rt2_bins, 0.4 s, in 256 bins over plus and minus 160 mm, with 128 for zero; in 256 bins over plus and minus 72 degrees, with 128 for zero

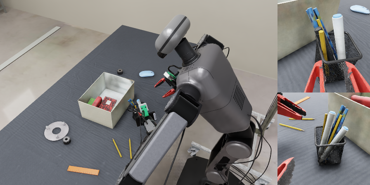R 201 -105 175, 57 73 -37, 79 -61 0, 89. L 239 75 143, 60 -70 -39, -72 -68 11, 18. Camera -111 867 1127, 31 -66 -69, -91 -42 0

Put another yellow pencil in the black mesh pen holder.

0 128 128 128 128 128 128 0 114 215 96 176 162 117 153
